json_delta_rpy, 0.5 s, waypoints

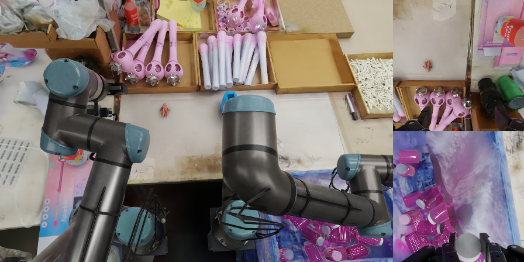R 83 -602 166, 1 -8 -100, 98 -19 2, 38. L 371 238 429, 48 2 -88, -1 100 2, 88. Camera -120 12 1146, 43 -5 -90, -6 -100 3

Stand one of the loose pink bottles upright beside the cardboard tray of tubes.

{"right": {"position": {"x": 64.7, "y": -19.6, "z": 46.1}, "rotation": {"roll": 5.1, "pitch": -7.2, "yaw": 1.8}, "grip": 0.00}}
